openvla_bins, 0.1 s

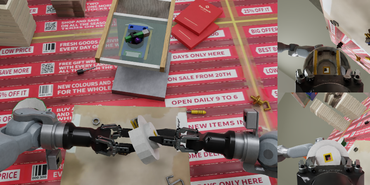R 38 106 753, -98 -11 14, 15 -10 98, 68. L 6 122 760, 100 7 -3, 5 -31 95, 72. Camera 840, 0 -51 -86

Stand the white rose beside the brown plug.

128 128 128 128 128 128 123 128 128 129 128 129 128 142
